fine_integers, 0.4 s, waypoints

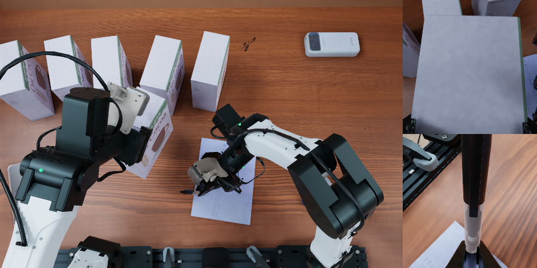R 163 31 64, -52 63 -58, 82 55 -13, 10. L 262 160 265, 54 -28 -79, -45 -89 1, 61. Camera 33 26 911, 31 0 -95, -1 -100 -1
16347,3068,6441,-11055,-19187,-4090,1003,26185,16011,26545,27629,-6507,9327,6091

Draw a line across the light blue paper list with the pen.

16093,3110,6303,-10766,-18722,-4494,26,26163,16023,26537,27628,-6521,9331,1948
